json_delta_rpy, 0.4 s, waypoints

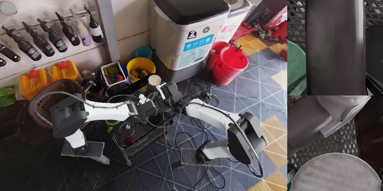R 282 -104 88, 52 21 -83, 56 -82 15, 96. L 205 18 42, 42 -13 -90, -32 -95 -2, 59. Camera -123 1 861, 48 1 -88, 7 -100 2

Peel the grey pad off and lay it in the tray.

{"right": {"position": {"x": 5.8, "y": 2.9, "z": -32.0}, "rotation": {"roll": -1.0, "pitch": -0.1, "yaw": -0.1}, "grip": 0.87}, "left": {"position": {"x": 3.4, "y": -0.9, "z": 1.8}, "rotation": {"roll": -0.8, "pitch": 0.2, "yaw": 0.6}, "grip": 0.19}}
